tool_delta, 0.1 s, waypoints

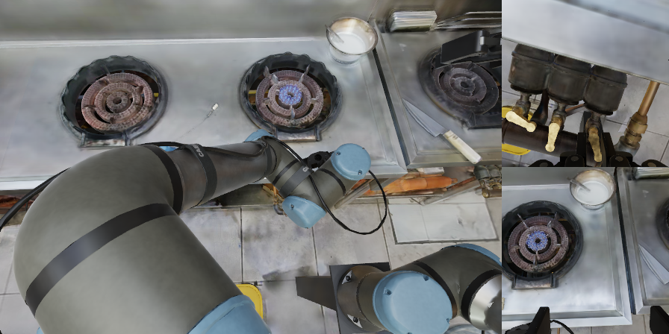R 359 336 326, -1 87 49, 100 0 2, 88. L 210 789 203, 1 100 0, 95 -1 32, 16. Camera 766, 2 93 37, 100 -2 0

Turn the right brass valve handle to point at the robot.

L501497501500500537499
